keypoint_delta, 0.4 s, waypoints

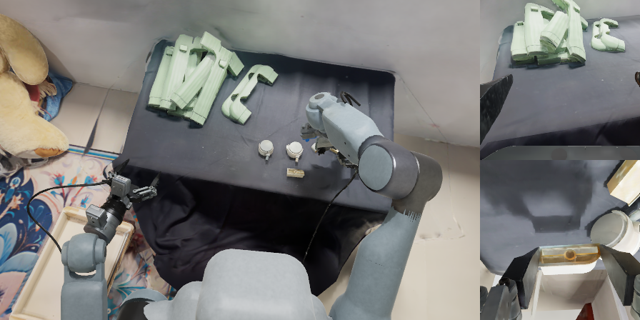R 382 1106 524, 50 86 -5, 11 -1 99, 56. L -260 1006 453, 35 24 91, 93 1 -36, 101. Camera 1168, 1 91 42, 100 -2 0

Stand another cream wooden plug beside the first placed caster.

R498489500501501513498501490
